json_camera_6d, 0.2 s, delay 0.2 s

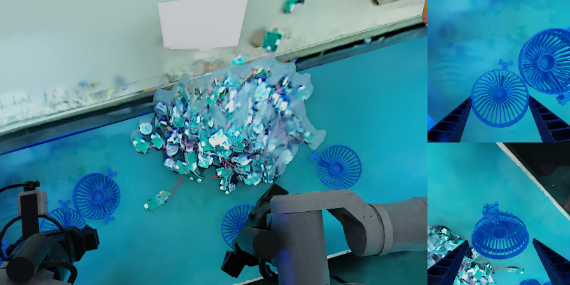R 58 155 962, -12 14 98, -53 83 -18, 102. L -278 165 977, -7 -19 98, 98 -18 4, 85. Camera 1024, 0 -20 -98
{"right": {"position": [0.058, 0.155, 0.962], "rotation": [0.837, 0.547, 0.026, -0.534, 0.826, -0.182], "gripper": 0.102}, "left": {"position": [-0.278, 0.165, 0.977], "rotation": [-0.168, -0.965, -0.201, 0.983, -0.179, 0.040], "gripper": 0.085}}

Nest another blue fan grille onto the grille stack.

{"right": {"position": [0.062, 0.145, 0.933], "rotation": [0.830, 0.555, 0.048, -0.542, 0.825, -0.158], "gripper": 0.103}, "left": {"position": [-0.273, 0.159, 0.947], "rotation": [-0.142, -0.968, -0.206, 0.988, -0.151, 0.031], "gripper": 0.073}}
